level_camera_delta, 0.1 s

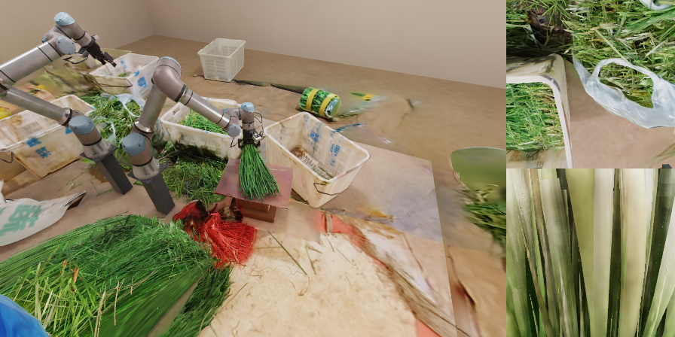R -24 958 1096, 3 98 -21, 98 1 18, 78. L -913 531 1454, 19 89 42, -91 0 41, 87. Camera 1350, 0 71 70, 100 0 0

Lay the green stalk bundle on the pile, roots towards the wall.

R502474501500500499460
